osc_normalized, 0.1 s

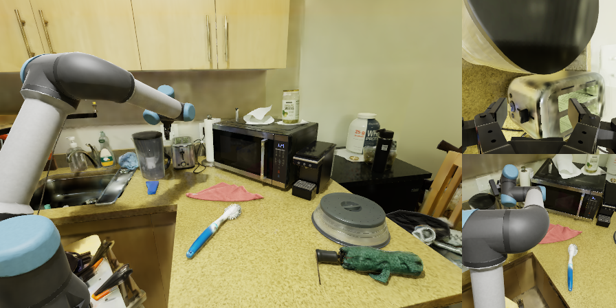R 599 -598 262, 55 -20 -81, 67 -47 57, 64. Camera -520 -94 542, 71 -62 -33, -66 -75 -2

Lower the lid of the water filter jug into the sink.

[0.004, -0.007, 0.034, -0.022, 0.012, 0.033, -0.50]
